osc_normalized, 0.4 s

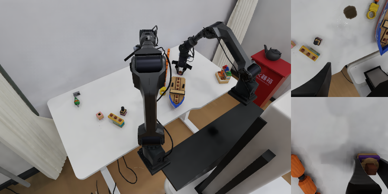R 420 -277 16, 0 0 -100, -89 -45 0, 31. L 293 113 311, 7 -6 -100, -45 -89 2, 115. Camera -257 508 932, 53 -37 -77, -57 -82 0

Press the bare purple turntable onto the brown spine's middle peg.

[-0.036, 0.052, 0.189, -0.002, 0.000, 0.023, 1.00, 0.000, 0.000, 0.000, 0.000, 0.000, 0.000, -0.84]
